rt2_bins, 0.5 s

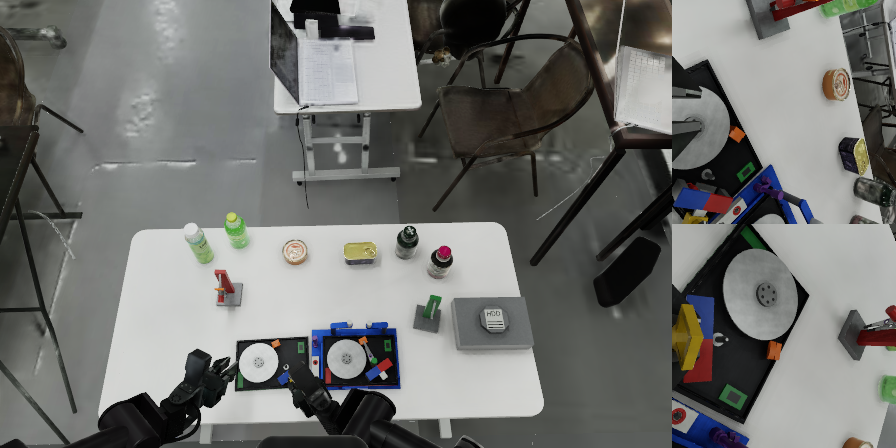R 372 67 70, 56 47 -68, 64 -77 0, 16. L 385 232 145, 67 -38 -64, -45 -89 6, 17. Camera 70 -49 1437, 49 2 -87, 3 -100 0

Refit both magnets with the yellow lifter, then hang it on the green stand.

0 119 121 129 128 128 128 255 128 128 128 128 128 128 213
